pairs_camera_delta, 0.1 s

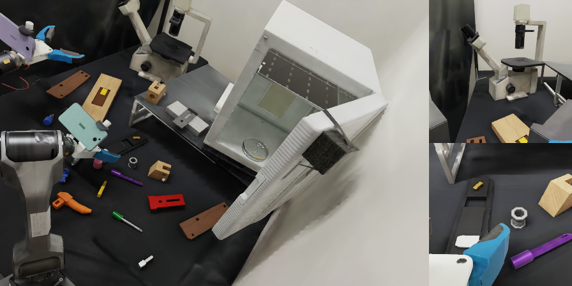R -372 17 1024, 34 1 94, 71 65 -26, 94. L -503 -354 1029, 55 -52 65, 78 60 -17, 148. Camera 867, 37 -66 -66

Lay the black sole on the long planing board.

R: position x=-3 y=-2 z=+1 rotation rx=+0.1 ry=-0.5 rz=-0.1 grip=-1 | L: position x=+0 y=+0 z=+0
